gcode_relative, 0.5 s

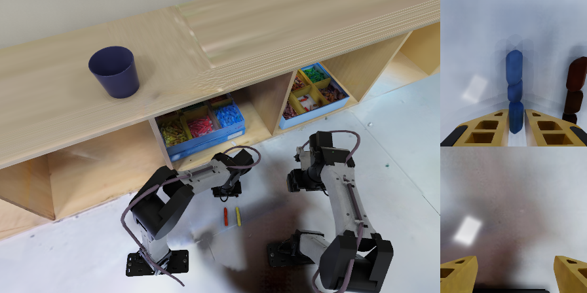R 193 -259 120, 11 1 -99, 0 -100 -1, 59. L 226 -5 19, 9 0 -100, 1 -100 0, 10. Camera -99 31 913, 50 -3 -86, -6 -100 0

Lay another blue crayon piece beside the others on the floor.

T1 G91 G1 X0.0 Y0.0 Z0.0 A0.0 B0.0 C0.0 S60.2
T2 G91 G1 X0.1 Y0.0 Z0.3 A0.0 B0.0 C0.0 S0.0
